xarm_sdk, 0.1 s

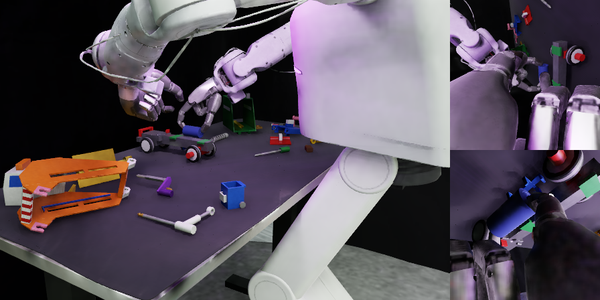R 547 -67 71, 1 27 -96, -100 -1 -1, 56, tips -45 -62 203, -44 -130 201, -18 -75 99, 1 -78 91, 19 -87 80. L 433 157 182, -39 -81 -45, 74 1 -67, 28, tips -43 78 197, -42 113 197, -17 75 101, 3 76 93, 21 82 84. Camera -227 922 338, 54 -80 -26, -83 -56 0
right.set_servo_cartesian([546.7, -66.8, 70.8, -179.1, 15.4, -89.3])
right.set_gripper_position(505)
right.move_thumb(-45.1, -62.4, 202.6)
right.move_index(-43.6, -130.0, 201.4)
right.move_middle(-17.5, -74.8, 99.2)
right.move_ring(1.1, -78.4, 90.7)
right.move_little(19.3, -86.8, 80.0)
left.set_servo_cartesian([432.6, 157.4, 182.3, -123.5, 36.2, 132.9])
left.set_gripper_position(248)
left.move_thumb(-43.5, 77.5, 196.7)
left.move_index(-41.6, 112.8, 196.8)
left.move_middle(-16.6, 74.7, 100.7)
left.move_ring(2.8, 75.5, 92.7)
left.move_little(20.6, 82.5, 84.1)

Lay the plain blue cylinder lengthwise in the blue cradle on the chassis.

right.set_servo_cartesian([544.8, -61.5, 72.9, -178.8, 16.4, -89.1])
right.set_gripper_position(126)
right.move_thumb(-45.3, -61.8, 202.6)
right.move_index(-43.2, -129.4, 201.4)
left.set_gripper_position(272)
left.move_thumb(-43.1, 78.4, 196.3)
